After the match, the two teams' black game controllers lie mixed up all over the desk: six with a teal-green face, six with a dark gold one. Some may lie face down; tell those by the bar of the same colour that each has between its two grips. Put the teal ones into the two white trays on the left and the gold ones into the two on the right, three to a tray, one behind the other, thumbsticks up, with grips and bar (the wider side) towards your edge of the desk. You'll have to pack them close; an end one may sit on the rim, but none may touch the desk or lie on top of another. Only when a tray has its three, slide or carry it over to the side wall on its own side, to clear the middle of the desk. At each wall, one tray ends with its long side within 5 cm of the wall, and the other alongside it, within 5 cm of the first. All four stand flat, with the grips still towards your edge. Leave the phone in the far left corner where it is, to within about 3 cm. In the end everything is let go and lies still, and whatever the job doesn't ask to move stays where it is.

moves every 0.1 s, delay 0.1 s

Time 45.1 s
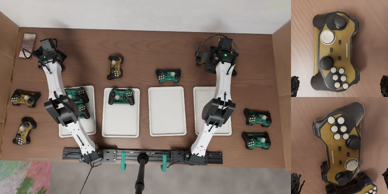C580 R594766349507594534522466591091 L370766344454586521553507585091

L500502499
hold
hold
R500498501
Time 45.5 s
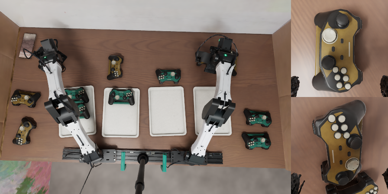C580 R594766349508594533521466591091 L370767344453586520553508585091

R500498501
R500498501
R500498501
R500498501
R500498501
R500498501
R500498501
R500498501
R500498501
R500498501
R500498501
R500498501
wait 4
R501506502 L496505501
R502513504 L492511502
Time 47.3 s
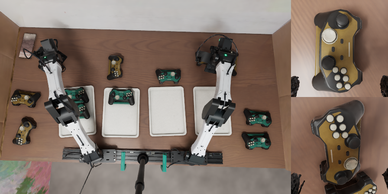C580 R594766349508594534521465591091 L369767344453586521553508585091

R502520506 L488518502
R502527506 L486523500
R502528505 L486521501
R502525505 L487517503
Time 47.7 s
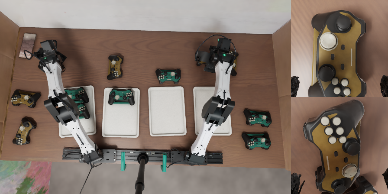C580 R595773352508594534521465591091 L366774345453586520551508585091

R502520506 L489514504
R502516506 L490511506
R502512504 L493504506
R501511502 L494502507
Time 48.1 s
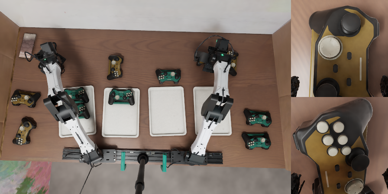C580 R595778354508594534521465591091 L363780344453586518551510585091

R501510502 L494501507
R501510502 L494501507
R501512502 L494503505502502499487
R501512503 L494503506502502500487
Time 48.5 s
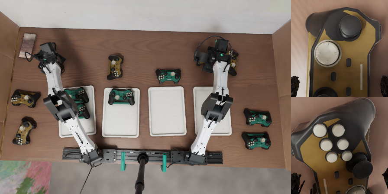C580 R595780355508594534521465591091 L362782346453586519552509585085

R501509502 L495501505501501499493
R501508501 L496502503
R501507501 L497501503
R501506501 L497499502
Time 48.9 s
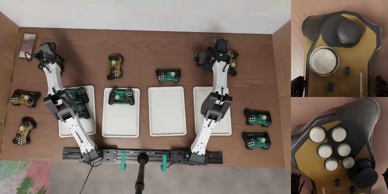C580 R595782355508594534521465591091 L361783347453586520552509585079

R500506500 L498498502
R500505500 L498497502
R500505500 L499497502
R500505500 L499497502
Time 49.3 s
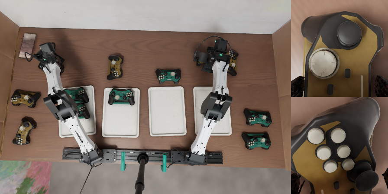C580 R596782355508594534521465591091 L360783347453586520552509585079

R501505500 L499498501
R500504499 L499498501
R500502499
hold
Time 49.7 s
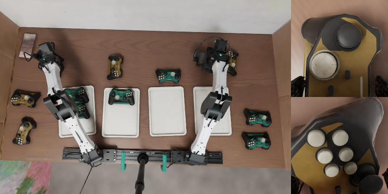C580 R596783355508594534521465591091 L360783347454586520552508585079

hold
hold
hold
R500500499500500500460 L500500500500500501460
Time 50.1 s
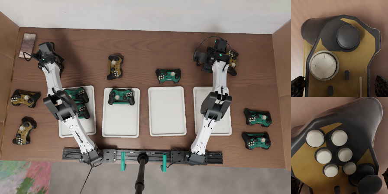C580 R596783355508594534521465591091 L360783347454586520552508585079

R500500499500500500460 L500500500500500501460
R500501498500500500460 L500500500500500501460
R500501498500500500460 L500500500500500500460
R500501498500500500460 L500500500500500500460
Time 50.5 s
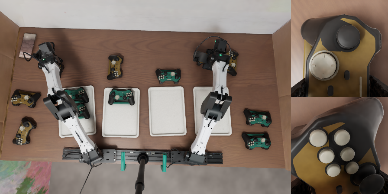C580 R596783356508593535521464591066 L360783347454586520552508585063

R499501497499500500460
R498490493 L502490496
R498480489 L504481493
R497467485 L507468488
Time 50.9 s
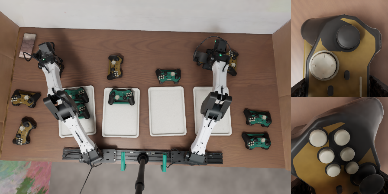C580 R596783355508594534521465591066 L360782347454586520553508585063

R496454484 L509456485
R497443487503501500490 L509444485
R498435492506501499490 L508434489505500503490
R498435493508508501490 L512431491506501503490
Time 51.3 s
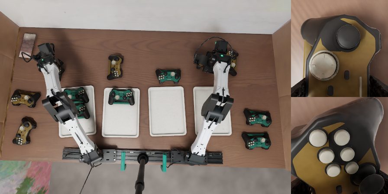C580 R594776348506596528522471593066 L363776341456588516553511584063

R499439493508514504490 L517434491505502502490
R499449487505521507490 L528449494504505501490
R500456483504526508490 L538462498503507501490
R502462480503528508490 L548473503502510500490
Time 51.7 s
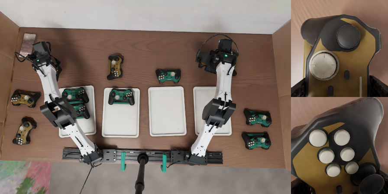C580 R594766344507596528536472589066 L367763337456588518554510583063

R502466476502529508490 L552478507502511500490
R503470473501529508490 L550478507503511500490
R503473472501530508490 L547477506504510500490
R503475472501530507490 L546475505505510500490
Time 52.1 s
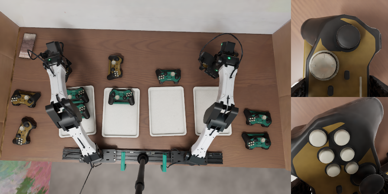C580 R594763335506597522560479577066 L383764338460589520564512576063

R502475472500530506490 L547475505505510500490
R502475472500530506490 L548476505504511500490
R503476473500530505490 L548478505504511500490
R503477472500531504490 L548479504505510499490
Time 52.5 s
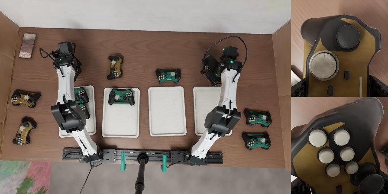C580 R595762325505599514580488558066 L397763339463590524572511569063

R503478472500531504490 L547479503505510499490
R503479472500531503490 L547478503505510499490
R503479472500531502490 L547478504505510499490
R503480471499530502490 L548479504505510499490
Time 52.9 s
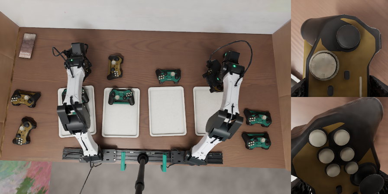C580 R596761317504600509593493537066 L410763339467590527578511561063

R503481471499530501490 L548479503505510499490
R504482471499530500490 L548480502505510499490
R504483471499531500490 L547479502505509499490
R504483470498531499490 L547479502506509499490
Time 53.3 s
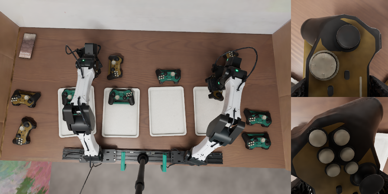C580 R596761305503600501600497507066 L426763340471591530586510550063

R504484471498531498490 L547479502506509499490
R503485471498531498490 L547479502506509499490
R503485470498530497490 L547479502506508499490
R504486470498530496490 L547479502506508499490
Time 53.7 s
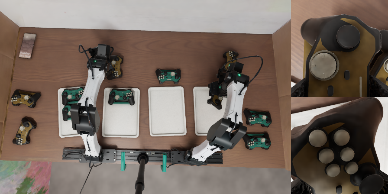C580 R597760295502600493598497479066 L441763340475591534591510540063

R504486470498530496490 L547479503506508499490
R504487470497530495490 L546478505507508499490
R504488469497530495490 L546478507507508498490
R504489470497530494490 L546480507507508499490
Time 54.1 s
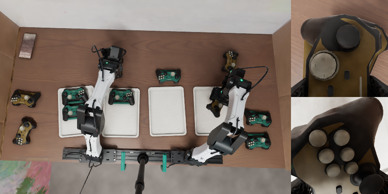C580 R598760286501599486588493454066 L455762340479590538595509530063

R505489469496530493490 L546483507506508499490
R505489470496530492490 L547488506504508499490
R505490469496530491490 L546491505504508500490
R505490469496530491490 L546491504504508500490
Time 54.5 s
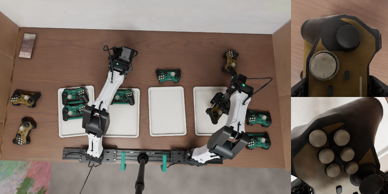C580 R598760276500598479572485432066 L469760341485589542598507520063

R505491468496529491490 L546490504504508500490
R505491469496529490490 L546488504504508501490
R504492470495529489490 L545489504505508501490
R504493472495529488490 L542489504505508501490
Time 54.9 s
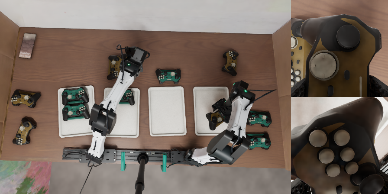C580 R599761266498596472550477416066 L484760342490589545599507510063

R505494472495529488490 L540490504505507502490
R505499477496529488490 L534495504505506502490
R504504482497529487490 L529500503505506502490
R503509489499526487490 L520507503504504502490
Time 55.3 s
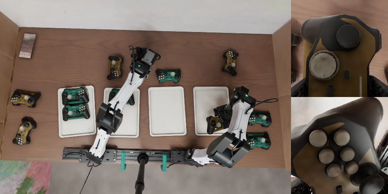C580 R599762259497594467527468409066 L494762342492588547600507503063

R503511494500524488490 L514509504504503501490
R504512496500517491490 L508511503503501501490
R503513496500511493490 L504515499
R503514496499506495490 L502519496501500503490
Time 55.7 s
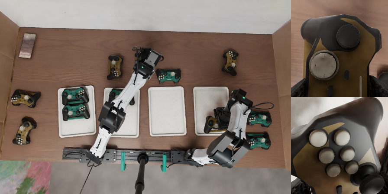C580 R600769258499595468505468405066 L499766344495586550600505501063

R502514496498504496490 L501520495500500503490
R502513497498503497490 L502517495500500503490
R502513497498503498490 L502514496
R502512497498502498490 L503512496
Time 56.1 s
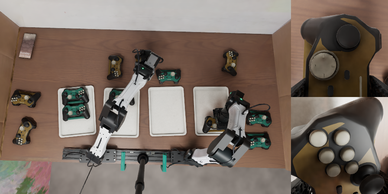C580 R600774258499595468503468405066 L498772344494587550600506501063

R501511497498502498490 L502511496
R501507496497502498490 L502508496
R501506497497502498490 L503507496
R502507498498502498490 L503507496
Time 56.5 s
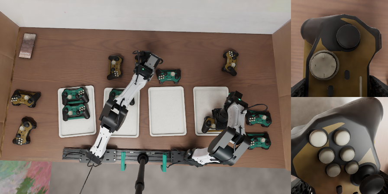C580 R600777258499595468502468405066 L498775344494587549600506501063

R502506498498502498490 L503506496
R501505497498501498490 L502507495
R501506497498501498490 L503507496
R501504497498501498490 L503505496
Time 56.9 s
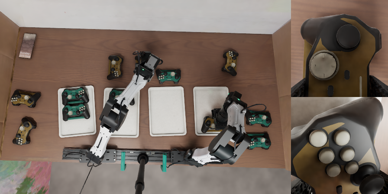C580 R600779258499595468502468405066 L498777344494587550600506501063

R501502497498501498490 L503504496
R502501498498501498490 L503502496
R502500498498501498490 L503500496
R502500498498501498490 L503500496
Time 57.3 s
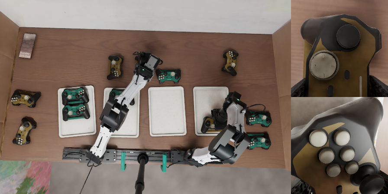C580 R600779257499595468502468405066 L498778344494587549600506501063

R502500498498501498490 L503500496
R502499499 L502500497
L501499499
L499498500
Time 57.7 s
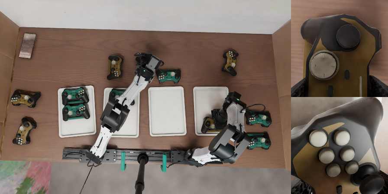C580 R600780257500594466501466406066 L499779342493587550600508500063

L499497501
L500497500
L500497501
L500497500
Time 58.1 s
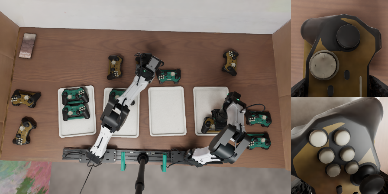C580 R600780257500594466500466406066 L499779342492586550600509500063

L500497500
L500497500
L501497501
L501497501
L501497501
L501497501
L501497501
L501497501
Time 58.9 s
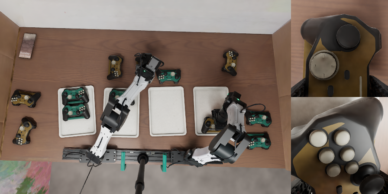C580 R600779257500594466500466406066 L499779342492586550600509500063

L501497501
L501497501
L501497501
L501497501
R500504500500501499490 L501500501
R501507500 L501502501
R502510500498501499490 L501505501501500501490
R501512499497502499490 L500508500
R501509499 L499511500
R502504501 L499515498
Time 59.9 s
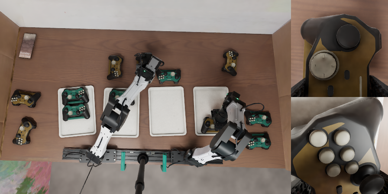C580 R600782256499593463499463407066 L500778344493585552600507501063

R502502501501500498514 L498515497499500503490
R502502502501500498514 L497516496498500503490
R501502501501500498512 L497516495498500503490
L497516495497500503490
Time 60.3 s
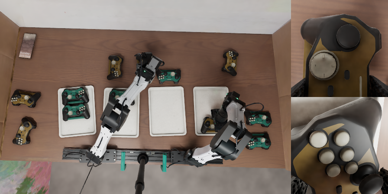C580 R601783257500593463499463407078 L500778344494585553600507501063

L497516495497500503490
R499501499 L497515495497500503490
R498501498 L497515495497500503514
R498501498 L497514495497500503514
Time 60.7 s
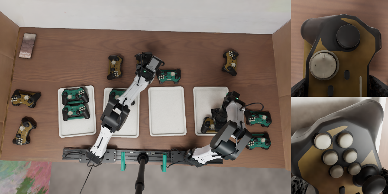C580 R601783257501593464498464407078 L500779344493585553600508501063

R498500497 L497511496498500502512
R498500497 L498509497
R499500498 L499507497
L500504499
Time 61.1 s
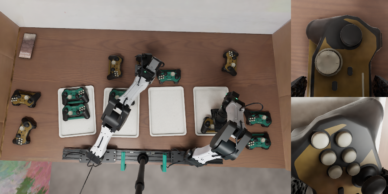C580 R601783257501593463498463407078 L499781343491585552600510501075

R500488501 L500502499
R500478502
R501465506 L501491497
R505456514504500498500 L502479496
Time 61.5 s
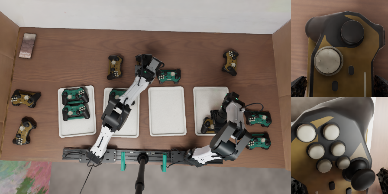C580 R599779255499592460499460408078 L499782343491585551599510501075

R509453516505500497500 L503466494
R511454515506501497500 L505451496502500498500
R521462514508501497513 L509439503505504497500
R531469512510501496513 L512432508508507497500
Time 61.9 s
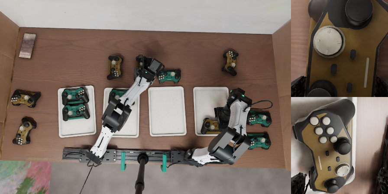C580 R601767258500592462499462408081 L497782337486589544599516499075

R540477509510501497507 L515434507507514498500
R544482506510500497500 L517442504504520500500
R545486507510498497500 L522451501501525500517
R546490507510497498500 L527457500499528498517
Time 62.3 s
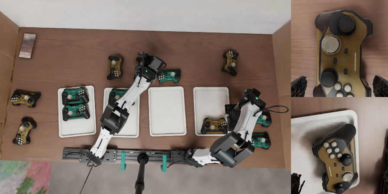C580 R614760259503596473491473404091 L499771337489589545597519485084

R546494508510497498500 L531460499499529496508
R546497508510497499500 L532463499499530495500
R543499509510497500500 L532468497499530495500
R543499510511497500500 L532471496499530495500
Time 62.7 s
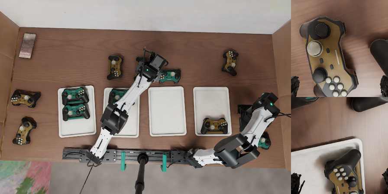C580 R629758260508598482489483402091 L506766335501591541590517460091

R541500510511497501500 L531475495500531495500
R539501510510497501500 L531478495500531495500
R536501510510497501500 L529481495500531495500
R534502510510497501500 L530481496502531495500
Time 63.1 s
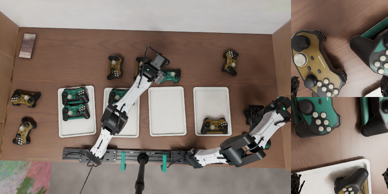C580 R642758261510599490487491401091 L512763334512592537576515437091

R532501510510497500500 L528486494502532496500
R530502509509497500500 L528488494502532497500
R527502509508497501500 L528488495504532496500
R526502509508498501500 L527488495504532496500
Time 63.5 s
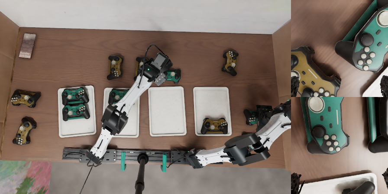C580 R650759261512599497487498401091 L518762331522592532556515419091

R524503508508498500500 L525489495505531497500
R522503507508498500500 L525490496506531497500
R520504507507497501500 L524490496507531497500
R519506507506497501500 L524489497508531496500
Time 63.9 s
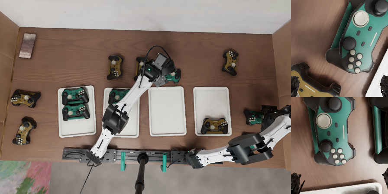C580 R656759262513599501486503401091 L522763329529592527532518407091

R516509507506497501500 L522491498508530497500
R514510506505498500500 L518495498508528498500
R511510506504498501500 L516499498507522497500
R508511504504498501500 L513500498505516496500
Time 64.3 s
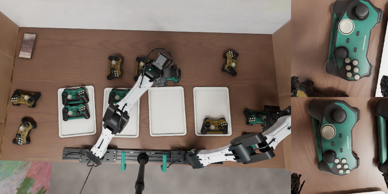C580 R660762262514599504486506401091 L526763330536590527509525404091

R506510504503498502500 L509501495501510497500
R504510502503498502500 L508498495500507497500
R502513501502498503500 L508498497500506496500
R502513501502498503500 L508498497500505496500
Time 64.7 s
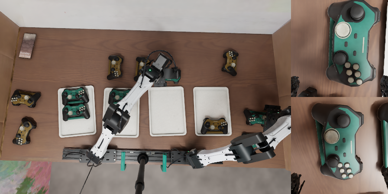C580 R662762263516599505486508401091 L527766329537589526504526404091

R500513500501498504500 L508501497500504496500
R499513499501498504500 L507502497500504497500
R499512499501498504500 L507500496499504497500
R499511499501498504500 L507498496499504497500
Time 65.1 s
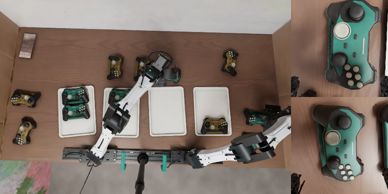C580 R662763263516599505486508401091 L527767329537589526503527404091

R500511500501498504500 L507497497499504496500
R500509500501498503500 L507497497499504496500
R500505501 L506497497499503497500
L506497497500503497500
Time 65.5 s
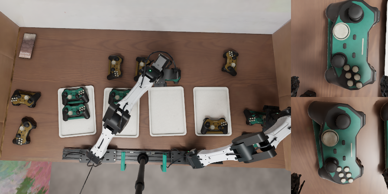C580 R661766263512599506487508401091 L527767329537589525502526404091

L505497498500503497500
L504498498500502498500
L502497499
L501497500
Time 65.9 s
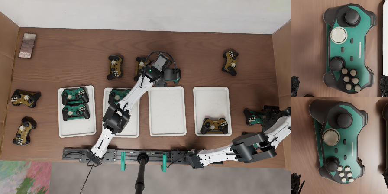C580 R661766263512599507488508401091 L528767328540589524501526403091

L501498500
L500498500
L500498500
L500497500
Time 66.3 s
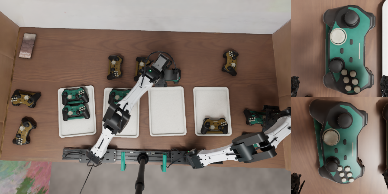C580 R661766263512599507488508401091 L528768328540589524501526403091

L500496501
L500496501
L500496501
L500496501
L500496501
L500496501
L500496501
L500497501
L500497501
L500497501
L500497501
R502505500 L503503500
R503511500 L507509499
R504521500 L510516498
R501531499 L509524496
